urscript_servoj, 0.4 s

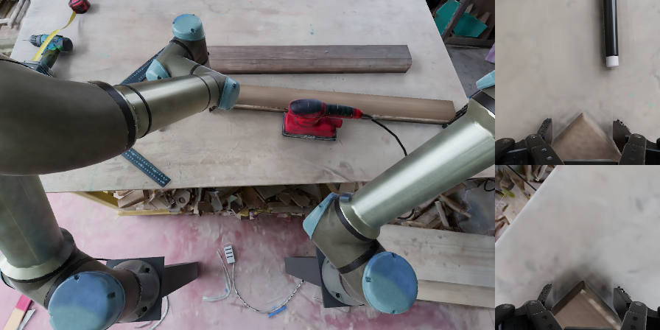R joints 33 -53 89 -127 -90 -93, 482 -793 11, 0 0 -100, -60 80 0, 70. L joints 60 -58 98 -131 -91 23, 604 101 13, 1 0 -100, 79 61 1, 69. Camera 70 -2 758, 35 -4 -94, -6 -100 2
servoj([0.5834, -0.9179, 1.5522, -2.2182, -1.5707, -1.6264]) # right
rq_move(52) # right
servoj([1.0393, -1.0128, 1.7174, -2.2857, -1.5817, 0.3928]) # left
rq_move(54) # left

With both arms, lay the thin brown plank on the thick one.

servoj([0.5907, -0.9151, 1.5474, -2.2166, -1.5708, -1.6202]) # right
servoj([1.0378, -1.0035, 1.7035, -2.2795, -1.5817, 0.3915]) # left
rq_move(52) # left
